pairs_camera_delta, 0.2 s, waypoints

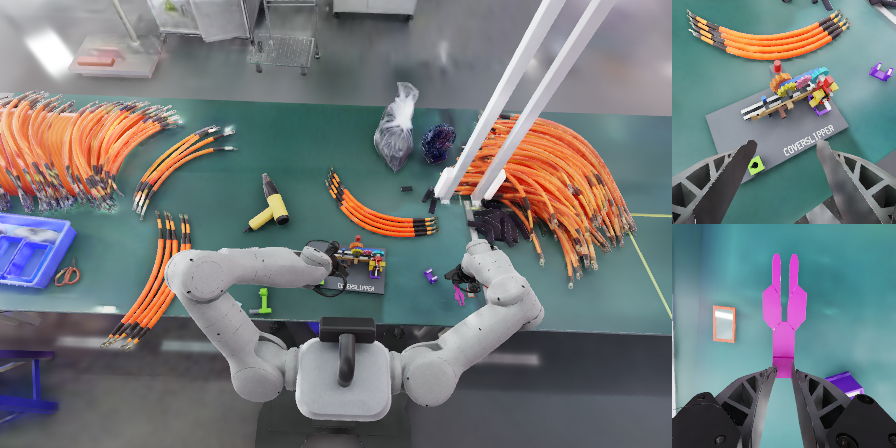R 480 235 1406, -2 49 87, -99 12 -9, 17. L 1 130 1214, 28 5 96, 84 46 -27, 58. Camera 1395, 1 -48 -88

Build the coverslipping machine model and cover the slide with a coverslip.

R: position x=+0 y=+0 z=+0 grip=-17 | L: position x=-30 y=-2 z=-1 rotation rx=+5.6 ry=-7.3 rz=+5.9 grip=+1
